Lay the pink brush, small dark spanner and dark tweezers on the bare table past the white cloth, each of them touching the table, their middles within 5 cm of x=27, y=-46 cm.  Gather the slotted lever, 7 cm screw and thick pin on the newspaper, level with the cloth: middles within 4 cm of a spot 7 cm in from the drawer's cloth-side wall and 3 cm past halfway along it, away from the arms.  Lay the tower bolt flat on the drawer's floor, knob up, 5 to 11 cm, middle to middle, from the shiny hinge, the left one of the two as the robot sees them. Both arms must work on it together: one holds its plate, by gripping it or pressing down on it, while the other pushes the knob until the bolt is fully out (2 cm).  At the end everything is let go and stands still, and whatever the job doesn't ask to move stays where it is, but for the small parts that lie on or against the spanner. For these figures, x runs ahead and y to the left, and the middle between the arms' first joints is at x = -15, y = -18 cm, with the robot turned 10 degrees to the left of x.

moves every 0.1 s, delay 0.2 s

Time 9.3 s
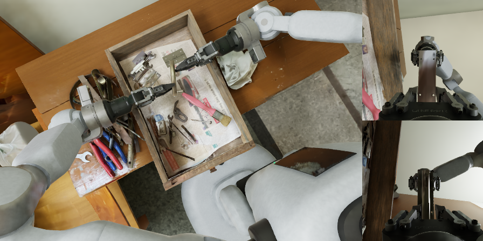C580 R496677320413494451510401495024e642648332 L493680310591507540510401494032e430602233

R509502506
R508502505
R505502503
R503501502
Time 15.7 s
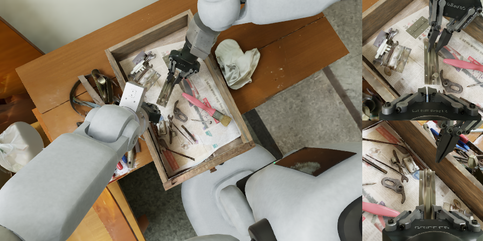C580 R488699316458584465413473541015e607617349 L481693299515591540593501464004e440560215

R500523502498502492490 L499522499500501504500
R500519502499503493490 L498517501500501504500
R501518502499503492490 L495517504501500505500
R501518500498502492490e484514494 L497518502500500504500
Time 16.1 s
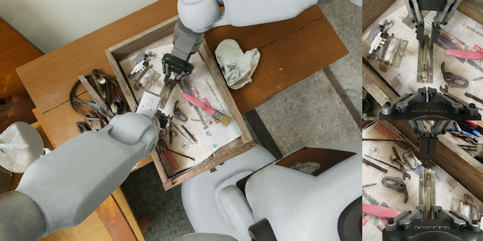C580 R487707316469588464411488545015e596618347 L482703298508591540592509462004e439563226

R501515503499502493490e488514494 L497514502
R499510502499503496490 L496509503501500502500e497510506
R499507501 L495505502e497507501
R500507501 L496502501
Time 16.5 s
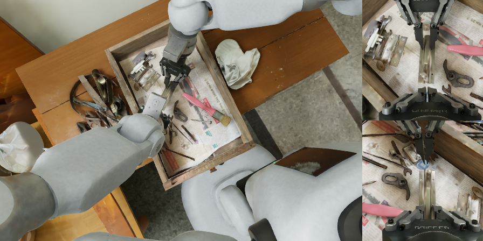C580 R487713316477590463412497547015e590622345 L482709298504591540591513461004e439567233

R500508501500500499490 L496500501
R501506501 L496500501
R502505502 L496500501
R502506502 L496500501
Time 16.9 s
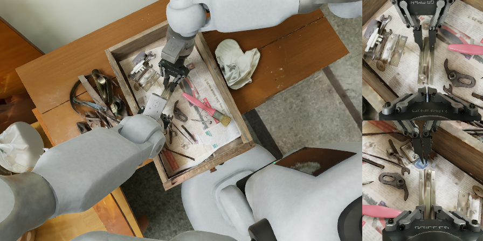C580 R486716316477590462412498548015e589624344 L482710298504591541591513461004e438568233

R502508501 L497500501
R501506501 L498500500
R501503501e500506498
R501503501e501506499
